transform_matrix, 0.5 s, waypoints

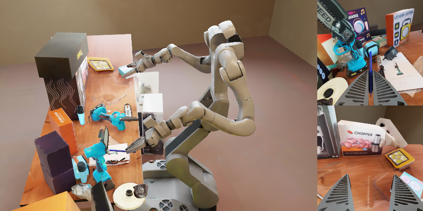R 321 -406 123, 83 -28 -49, -25 -96 12, 118. L 273 419 117, 85 17 -49, 8 -98 -20, 8. Base. Camera 172 1645 1228, -3 -82 -56, -100 4 0
right matrix: 0.505 -0.247 0.827 0.321 -0.018 -0.961 -0.276 -0.406 0.863 0.124 -0.490 0.123; gripper: 0.118
left matrix: 0.516 0.078 0.853 0.273 -0.136 -0.976 0.172 0.419 0.846 -0.205 -0.493 0.117; gripper: 0.008
base: 0.000 0.000 0.000

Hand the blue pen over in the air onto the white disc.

right matrix: 0.462 -0.705 0.539 0.317 -0.432 -0.709 -0.557 -0.531 0.775 0.025 -0.632 0.101; gripper: 0.120
left matrix: 0.529 0.497 0.688 0.261 0.254 -0.866 0.431 0.509 0.810 -0.053 -0.585 0.092; gripper: 0.000
